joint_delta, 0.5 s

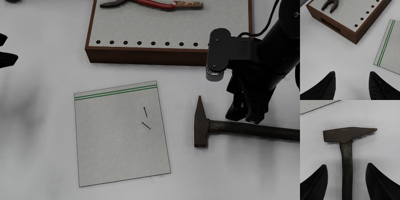R joints 28 112 -76 22 57 -68, 307 -62 96, -10 34 -93, 99 -10 -14, 44. L joints 25 97 -60 -52 58 112, 364 323 154, 43 -52 -74, -82 -57 -6, 39. Camera 3 3 707, 44 11 -89, 7 -99 -9

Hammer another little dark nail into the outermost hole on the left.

done
